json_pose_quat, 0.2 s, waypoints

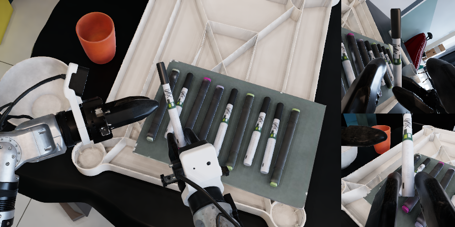R 306 81 126, 61 76 -22, 78 -63 -1, 13. L 308 144 171, 81 -59 -6, -29 -49 82, 43. Camera 92 -40 733, 36 23 -90, 54 -84 0
{"right": {"position": [0.306, 0.081, 0.126], "rotation": [0.271, -0.706, -0.334, -0.562], "gripper": 0.013}, "left": {"position": [0.308, 0.144, 0.171], "rotation": [0.489, 0.719, 0.123, 0.478], "gripper": 0.043}}

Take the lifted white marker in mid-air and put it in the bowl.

{"right": {"position": [0.305, 0.083, 0.130], "rotation": [0.277, -0.696, -0.336, -0.571], "gripper": 0.000}, "left": {"position": [0.339, 0.121, 0.160], "rotation": [0.490, 0.722, 0.128, 0.471], "gripper": 0.042}}
